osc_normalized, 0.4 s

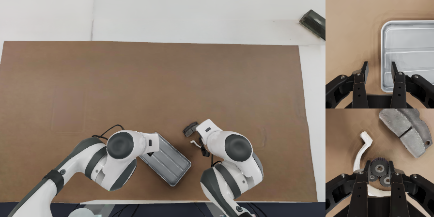R 422 -198 20, -1 -1 -100, 99 -16 -1, 32. L 403 86 21, -7 -8 -99, -65 -75 11, 45. Camera 472 11 764, 13 -2 -99, 1 -100 2

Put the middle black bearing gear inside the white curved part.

[0.001, 0.001, 0.002, 0.000, 0.000, 0.000, 1.00, 0.001, -0.003, 0.000, 0.000, 0.000, 0.000, -0.01]
